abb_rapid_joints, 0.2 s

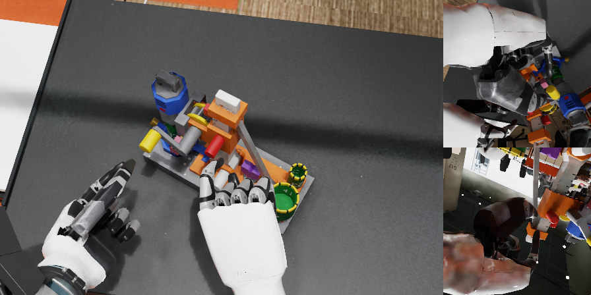R joints -18 -21 67 11 -83 58 -41, 328 -4 165, 95 17 -28, 17 49 86, 26, tips 10 84 182, 0 125 182, -11 82 116, -28 85 117, -46 87 119. L joints 3 31 -17 -45 -88 4 73, 313 111 176, 92 -39 0, -19 -45 87, 31, tips 6 -79 184, -4 -128 181, -16 -84 118, -33 -83 117, -51 -87 118. Camera 93 -33 765, 40 6 -91, 14 -99 0
T_ROB_R: MoveAbsJ [-18.5,-21.1,67.0,11.1,-83.4,57.7,-40.8], vmax, fine, tool0;
T_ROB_R: g_MoveTo 25.8;
T_ROB_R: Set_thumb [10.4,84.2,182.5];
T_ROB_R: Set_index [-0.3,124.9,182.2];
T_ROB_R: Set_middle [-10.7,82.2,116.2];
T_ROB_R: Set_ring [-28.1,84.6,116.9];
T_ROB_R: Set_little [-46.0,86.9,118.8];
T_ROB_L: MoveAbsJ [2.7,31.0,-16.8,-44.6,-87.6,4.2,72.6], vmax, fine, tool0;
T_ROB_L: g_MoveTo 31.4;
T_ROB_L: Set_thumb [5.8,-79.4,184.3];
T_ROB_L: Set_index [-4.1,-128.2,180.9];
T_ROB_L: Set_middle [-15.7,-83.5,118.1];
T_ROB_L: Set_ring [-33.0,-83.1,116.6];
T_ROB_L: Set_little [-50.8,-86.7,117.7];

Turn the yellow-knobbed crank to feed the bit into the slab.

T_ROB_R: MoveAbsJ [-18.3,-21.1,67.2,10.6,-83.8,57.7,-41.7], vmax, fine, tool0;
T_ROB_R: g_MoveTo 34.4;
T_ROB_R: Set_thumb [10.4,85.0,182.3];
T_ROB_R: Set_index [-0.3,124.6,182.1];
T_ROB_L: g_MoveTo 37.5;
T_ROB_L: Set_thumb [5.8,-80.0,184.1];
T_ROB_L: Set_index [-4.1,-127.7,180.8];
T_ROB_L: Set_middle [-15.6,-83.6,117.9];
